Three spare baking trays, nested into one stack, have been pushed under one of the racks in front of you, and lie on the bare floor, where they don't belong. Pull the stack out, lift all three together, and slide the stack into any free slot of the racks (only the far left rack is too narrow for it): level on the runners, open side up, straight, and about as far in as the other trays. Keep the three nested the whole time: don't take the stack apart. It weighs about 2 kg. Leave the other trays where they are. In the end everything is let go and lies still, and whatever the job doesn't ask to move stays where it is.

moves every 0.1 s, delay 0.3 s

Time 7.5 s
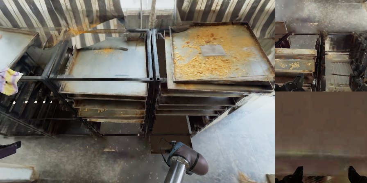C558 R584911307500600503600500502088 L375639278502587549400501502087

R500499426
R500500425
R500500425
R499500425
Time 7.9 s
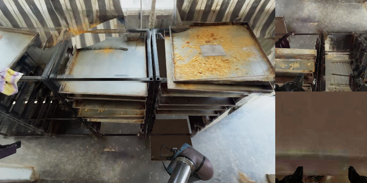C558 R585911293500600503600500501088 L375639278502587549400501502087

R499500425
R499500425
R499499426
R499499426
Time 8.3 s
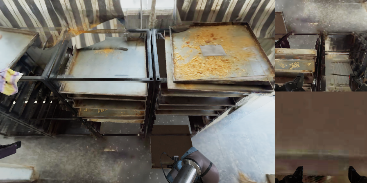C558 R585911275500600503600500501088 L375639278502587549400501502087

R499499427
R498499433
R498500439
R498500452
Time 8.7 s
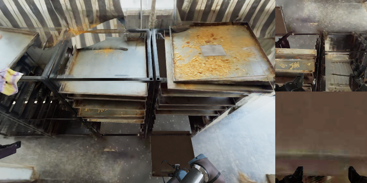C558 R586911255500600503600500501088 L375639278502587549400501502087

R499500464
R499495478
R499491488
R499480497
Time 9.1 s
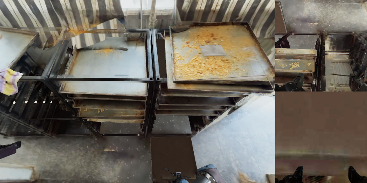C558 R585911240500600503600500501088 L375639278502587549400501502087

R500470503
R504461509
R506456513
R512460518500494500500
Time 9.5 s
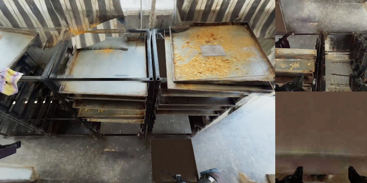C558 R585910236499600503600501501088 L375639278502587549400501502087

R518466521501489501500
R529477527502480502500
R537487531503474503500
R550495540504465504500
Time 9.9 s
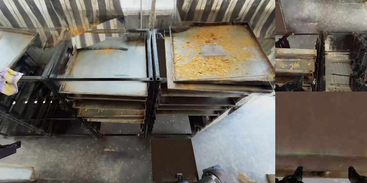C558 R586900239499600502600501502088 L375639278502587549400501502087

R562500547505458504500
R573503555506451505500
R581504560506445505500
R585504564507442506500
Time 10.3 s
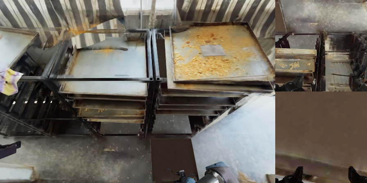C558 R592896244497600504598503518088 L375639278502587549400501502087

R588504566507440506500
R589504566507440507500
R588503566507440507500
R583503561507444506500
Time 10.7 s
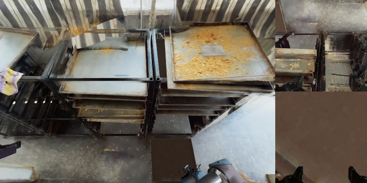C558 R611898259489599505579505562088 L375639278502587549400501502087

R577502557507448506500
R565501549506456505500
R553502540505463504500
R536501528503474503500
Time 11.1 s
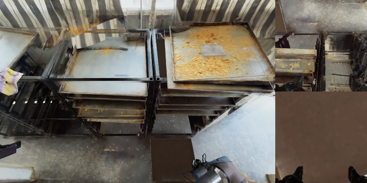C558 R631900275481598503540504592088 L375639278502587549400501502087

R523500518502484502500
R513500509501491501500
R506500504500496501500
R503500502
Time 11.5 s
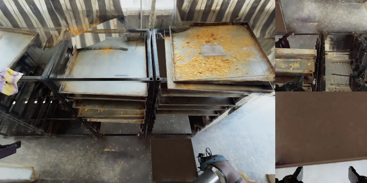C558 R645900285477597501508501600088 L375639278502587549400501502087

hold
hold
hold
R503500502501498500500
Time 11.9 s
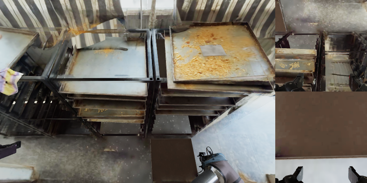C558 R647900287476597500503501600088 L375639278502587549400501502087

R506500504501496500500
R506500504501496500500
R504500503501497500500
R502500502
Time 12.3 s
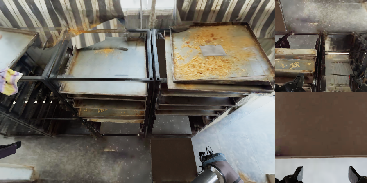C558 R647900287476597500502501600088 L375639278502587549400501502087

hold
hold
hold
hold
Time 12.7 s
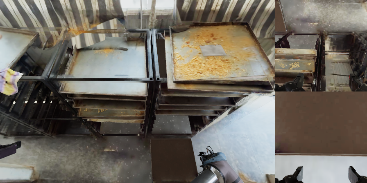C558 R649900288476597500499500600088 L375639278502587549400501502087

R499504500500500501500 L500503500
R499508501500500502500 L500505501500502501500
R498520502500500505500 L500513502499504502500
R497529502500500507500 L500520503499506503500
R496535502500500508500 L500531505498510504500
R496537502500500507500 L500540507498512506500
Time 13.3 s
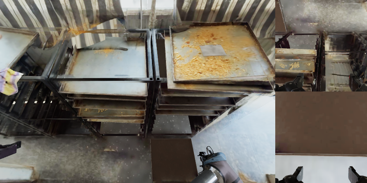C558 R649901288475597500499500600088 L375640278502587549400501503087

R497536501500500505500 L500552509497516507500
R497535501500500503500 L500561510497519509500
R496530500 L500572512496523510500
R495526500 L500581513495526511500
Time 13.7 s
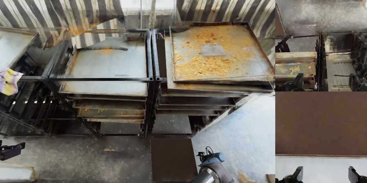C558 R648909289469595500499500600088 L375646279503588548401498510087

R490518499 L500588513495528512500
R485512499 L500592514495529513500
R478507500 L500594514495529513500
R474503500 L499596513495530514500
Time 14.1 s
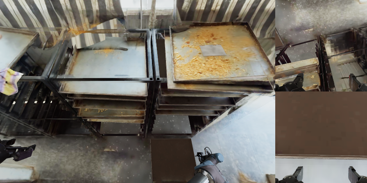C558 R647916289468595500499500600088 L376662282504589545404490528087

R462501500 L499596512494530514500
R455498501 L499597510494530513500
R439498501 L499597508494529513500
R427498500 L499597507495529513500
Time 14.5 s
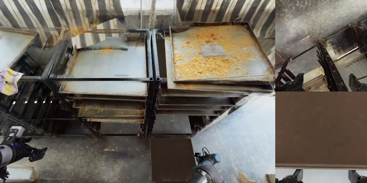C558 R642919288467595500499500600088 L376684286504592540416482551087

R417498500 L499597505495529513500
R411498500 L498597503495529513500
R408498500 L498597501497529511500
R407498500 L499597499499530509500
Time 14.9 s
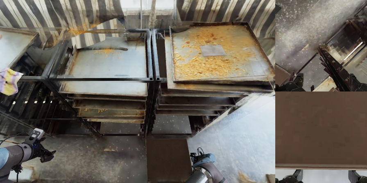C558 R628919288467595500499500600088 L376708289503594534433477570087

R406498500 L499597497502531506500
R406498500 L499596495505532503500
R406498500 L499596493506533501494
R406498500 L499596492507533500494
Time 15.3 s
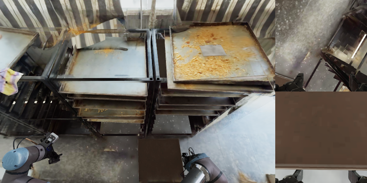C558 R606919288467595500499500600088 L375731290502595531455473585087

R406498500 L499595490508533499492
R405498500 L498595489508533499490
R404499499 L498595487508533499495
R403500497 L499595486508533499500
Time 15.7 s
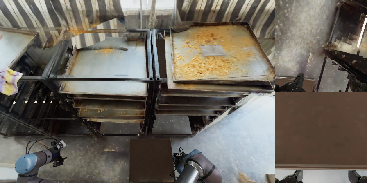C558 R584919288468595500499500600088 L375754289509594534479469593085

R403500497 L499596485509532498495
R403500497 L499596484508532498500
R403500497 L499596483508531498495
R403500498 L499596482508531498495
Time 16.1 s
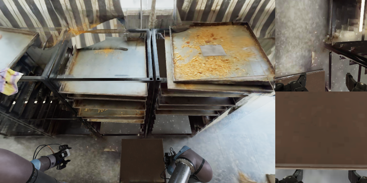C558 R561919288468595500499500600088 L375777287520591536505463593078

R406500498 L500596483508532498495
R408500498 L500596483509532498500
R418500498 L501596484509533498495
R428500498 L502596484509533498495
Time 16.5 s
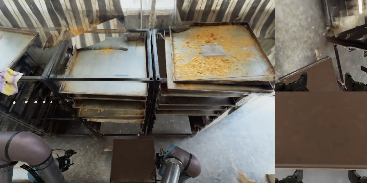C558 R538919288468595500499500600088 L375800283531589535528457586074

R445499499 L504594485509532499495
R459499499 L505592486509531499500
R477496499499502500500 L507588488510526498495
R491492499498505500500 L508585489512522497495
